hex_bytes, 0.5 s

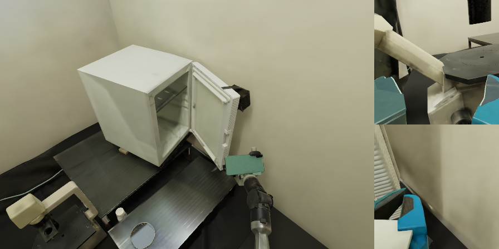R 220 741 579, 1 40 92, 100 1 -1, 0. L -508 831 137, -70 -3 72, 71 15 69, 143. Camera 1041, -1 66 75, 100 1 0

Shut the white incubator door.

8BA79BA46A027F6758FFF800800800800800800000
